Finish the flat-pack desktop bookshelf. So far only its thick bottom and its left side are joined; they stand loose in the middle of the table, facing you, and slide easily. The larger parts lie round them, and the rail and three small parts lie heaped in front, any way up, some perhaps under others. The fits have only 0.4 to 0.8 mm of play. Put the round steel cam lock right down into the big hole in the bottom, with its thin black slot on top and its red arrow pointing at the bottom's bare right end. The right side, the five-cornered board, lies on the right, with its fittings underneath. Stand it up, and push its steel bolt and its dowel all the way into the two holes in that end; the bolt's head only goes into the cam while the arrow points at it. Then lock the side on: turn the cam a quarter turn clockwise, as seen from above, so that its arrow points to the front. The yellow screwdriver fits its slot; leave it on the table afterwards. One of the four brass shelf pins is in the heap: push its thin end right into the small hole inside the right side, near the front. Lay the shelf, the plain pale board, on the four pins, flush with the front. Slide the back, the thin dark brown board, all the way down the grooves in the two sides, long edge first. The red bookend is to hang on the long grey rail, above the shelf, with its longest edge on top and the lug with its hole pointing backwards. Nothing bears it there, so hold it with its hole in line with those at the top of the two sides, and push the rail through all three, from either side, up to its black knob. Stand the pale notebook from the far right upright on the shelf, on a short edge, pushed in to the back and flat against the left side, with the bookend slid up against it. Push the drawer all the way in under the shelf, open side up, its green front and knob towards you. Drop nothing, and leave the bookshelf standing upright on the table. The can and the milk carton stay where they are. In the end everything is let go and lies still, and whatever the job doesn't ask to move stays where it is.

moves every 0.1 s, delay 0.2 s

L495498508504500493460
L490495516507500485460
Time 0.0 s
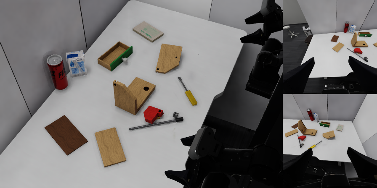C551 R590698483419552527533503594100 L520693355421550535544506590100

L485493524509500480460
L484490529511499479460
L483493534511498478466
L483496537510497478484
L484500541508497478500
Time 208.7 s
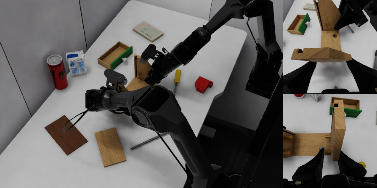C551 R507742468452583527550501586032 L485742440534574558586500449088

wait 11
R500500500500500500516
R500500500500500500516
R500500500500500500512
hold
hold
hold
hold
hold
hold
hold
R505491496
R510481493
R515470493500499500500 L501500501
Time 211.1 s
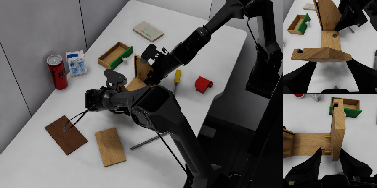C551 R507742468451583527550501586045 L485742440534574558586500449088

R520465493
R525466500502497501500
R529468506503495502500
R528473509503494503500
R530480513504492504500 L498500502500504500490
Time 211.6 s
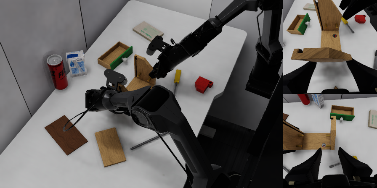C551 R514728466448581525548503588045 L485742440534574558586500449088

R532486516505490505500 L495500503500508500490
R530490517505489506500 L494500503500510500490
R519492510503491505500 L496500502500508500490
R515495509502493505500 L498500501500505500490
R514497508501494505500
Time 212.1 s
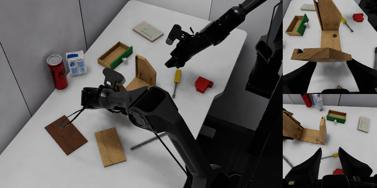C551 R527722472440577524537500593045 L484742441538575554582500443088

R513498508501494504500
R511498507501495504500
R509498505501496503500
R507499505501496503500
R507499504501496503500
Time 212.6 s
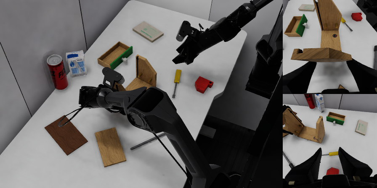C551 R532721475435573520530500595045 L483742441539575554581500441088

R507499504501497502500
R506499504500497502500
R505499503
R503499501
hold
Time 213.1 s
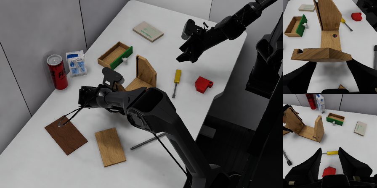C551 R535721477432571518527501596045 L483742441540575554581500441088

hold
hold
hold
L501500500501500500514
L501500500500500500513
L500500500500500499508
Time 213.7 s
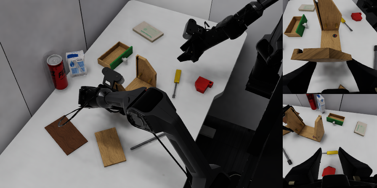C551 R535721477432571518526501597045 L483742441540574554580500440094

hold
hold
L498499501
L498499501
L498499501
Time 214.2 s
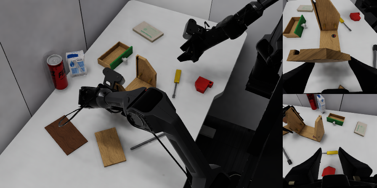C551 R535721477432571518526501597045 L484742441541574553579499439099

L498499501
hold
hold
hold
hold
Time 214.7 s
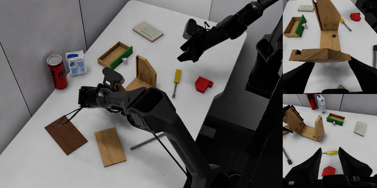C551 R535721477432571518526501597045 L484742441541574553580499440099

L495490495500499501500
L491481489500498502500
L489476483500495502500
L488474478499493503500
L490484473496488502500
L491493469493484501500
L491501469492480501500
